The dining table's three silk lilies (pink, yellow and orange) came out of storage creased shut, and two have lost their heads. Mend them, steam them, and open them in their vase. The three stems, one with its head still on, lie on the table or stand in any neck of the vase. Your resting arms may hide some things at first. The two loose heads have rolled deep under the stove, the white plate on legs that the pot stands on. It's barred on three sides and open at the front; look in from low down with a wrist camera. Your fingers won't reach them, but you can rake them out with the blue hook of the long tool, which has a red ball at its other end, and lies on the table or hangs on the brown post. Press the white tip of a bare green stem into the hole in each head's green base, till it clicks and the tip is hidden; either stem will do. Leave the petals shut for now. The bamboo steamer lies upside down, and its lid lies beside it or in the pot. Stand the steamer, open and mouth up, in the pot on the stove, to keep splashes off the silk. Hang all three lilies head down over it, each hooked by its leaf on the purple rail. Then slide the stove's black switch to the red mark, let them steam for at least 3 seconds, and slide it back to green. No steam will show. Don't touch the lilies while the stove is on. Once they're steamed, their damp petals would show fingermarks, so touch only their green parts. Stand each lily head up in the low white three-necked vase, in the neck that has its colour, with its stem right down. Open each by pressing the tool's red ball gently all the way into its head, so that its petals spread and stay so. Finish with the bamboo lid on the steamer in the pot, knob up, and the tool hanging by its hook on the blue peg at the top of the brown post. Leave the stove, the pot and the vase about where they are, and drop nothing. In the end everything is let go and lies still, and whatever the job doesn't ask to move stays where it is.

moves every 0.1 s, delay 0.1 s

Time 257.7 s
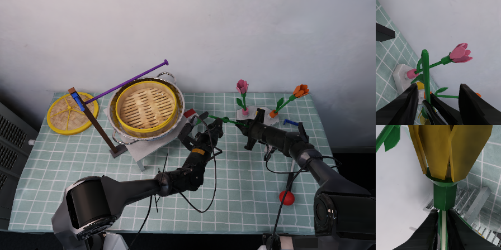C560 R544676353448556564473560425007 L523660345543522587534406507039

R509510502502497486493 L529485486503517495500
R509510502502497486493 L527489488502515495500
R511510503503495483493 L530485486502517495500
R512509506504494480493 L532481485502520496500
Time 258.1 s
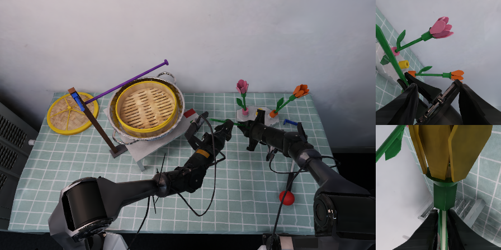C560 R547679353454562564480563425007 L532655340558517579529404500039

R510506506504494484493 L524485489501515497500
R512506508505494483493 L524487486501517499500
R514506509506494481493 L525489484501519502500
R516506512507493477493 L523493484500521507500
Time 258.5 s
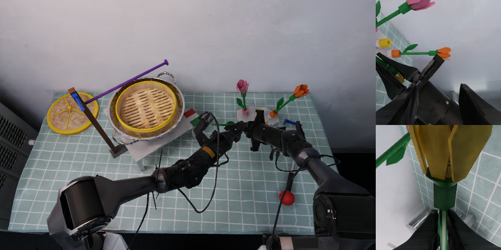C560 R550681354461567563495567426007 L540651336573515567526404493039

R519504514508493475493 L518497486500520511500
R518501516508492475493 L504503499502513517500
R517498517509492475493 L492507512503507521500
R516495519510492475493 L481508522505501524500
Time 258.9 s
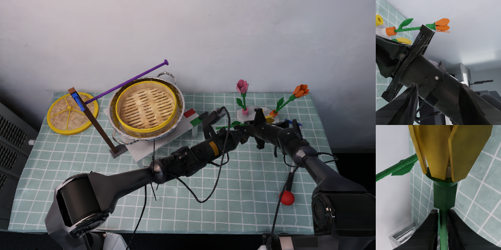C560 R555682357473570566517571431007 L545650333582525552536408487039

R515493519511492476493 L474507527506497524500
R515491520511491476493 L469505528506496525500
R514489520511491476493 L466504528506496525500
R513488519510493477493 L464501528506495523500
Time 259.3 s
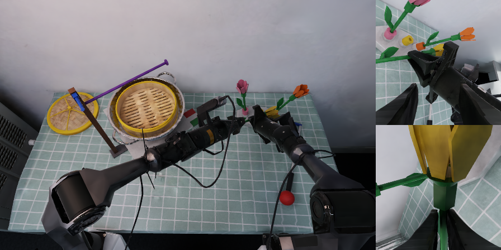C560 R560680361485569571540570441007 L537651342572542555559421483039

R512489518510493478493 L463499528506493520500
R510491515508495482493 L469498524506493515500
R510490515507495482493 L469494525506490512500
R509489515507495482493 L469490526507488510500
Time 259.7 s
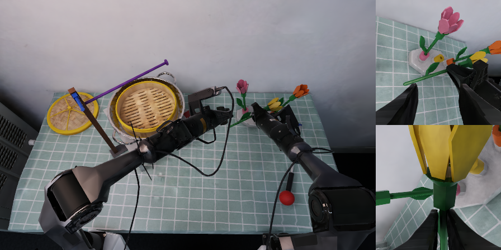C560 R563678365494565576557565450007 L526651350558552563576438482039

R509489515507495482493 L468488527507488509500
R511487516507495480493 L478491519505491505500
R513485517508496478493 L489495510503495502500
R515484517509496476493 L496498503
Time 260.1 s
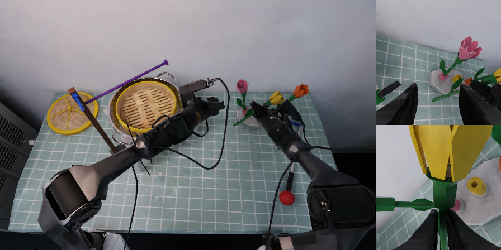C560 R566675369500560580571556458007 L517648358546553572583446487039

R515483517509496475493
R514482517509496475493
R514481518509495474493
R513480517510495474493
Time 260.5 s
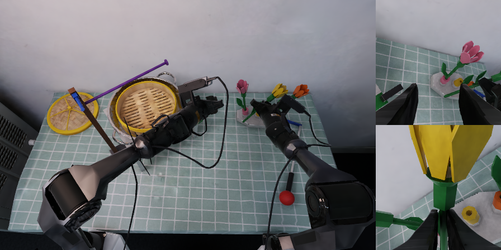C560 R571671373511552585585540465007 L517648358545552573583446488039

R512481516510495475493
R508484513508496481493
R506487512507496484493
R505488511507496485493
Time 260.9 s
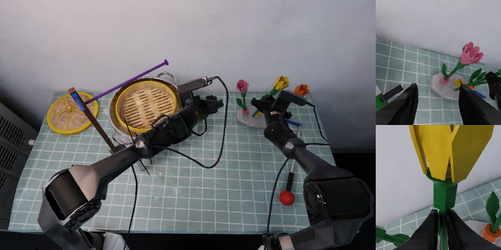C560 R574667376517542589593522472007 L517647359545552573583446488039

R504489511507496486493
R504489510506497488493
R504491510507495488493
R503492511509493487493
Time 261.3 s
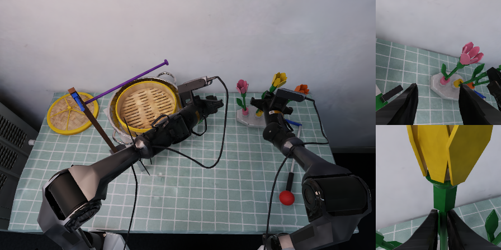C560 R574664379517535592597511478007 L517647359545552573583446488039

R502493511509493487493
R501496507506495492493
R502498504504498495493
R503499503502499498493
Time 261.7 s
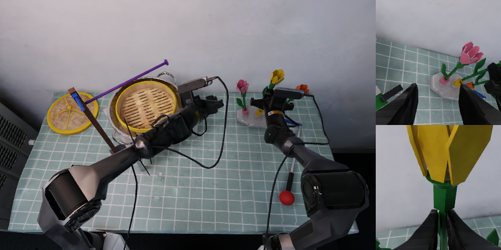C560 R574662381514527595599501485007 L517647359545552573583446488039

R504499502
R504499502
R503500502
R502500502
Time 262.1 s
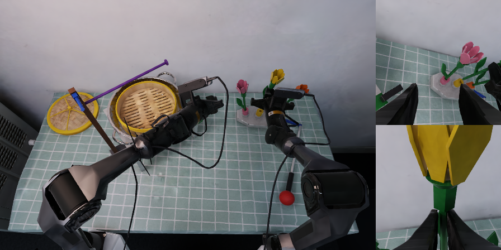C560 R574662381513526596599501486007 L517647358545552573583446488039

R502499501
R501498501
hold
hold
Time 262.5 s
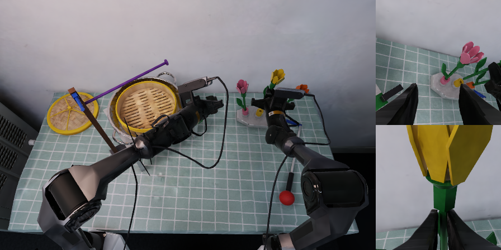C560 R575663382514526596599500486007 L517648358545552573583446488039

hold
R501502501499500499493
R501505501498500499493
R502508502497500499493
R502509502496500499493
R502507501496500499493
